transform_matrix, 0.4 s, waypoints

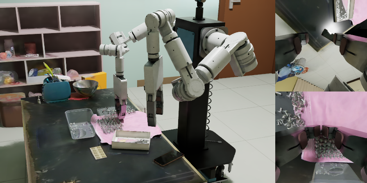R 435 -165 4, 0 1 -100, 0 100 1, 15. L 445 430 261, -7 -3 -100, -65 -75 7, 102. Camera 986 1676 887, -32 -88 -34, -94 34 0
right matrix: -1.000 -0.002 0.001 0.435 -0.002 1.000 0.006 -0.165 -0.001 0.006 -1.000 0.004; gripper: 0.015
left matrix: 0.755 -0.653 -0.068 0.445 -0.656 -0.755 -0.032 0.430 -0.030 0.068 -0.997 0.261; gripper: 0.102

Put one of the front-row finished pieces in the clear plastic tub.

right matrix: -1.000 -0.002 0.000 0.444 -0.002 1.000 0.006 -0.164 0.000 0.006 -1.000 0.051; gripper: 0.014
left matrix: 0.753 -0.654 -0.070 0.443 -0.657 -0.753 -0.033 0.428 -0.032 0.071 -0.997 0.259
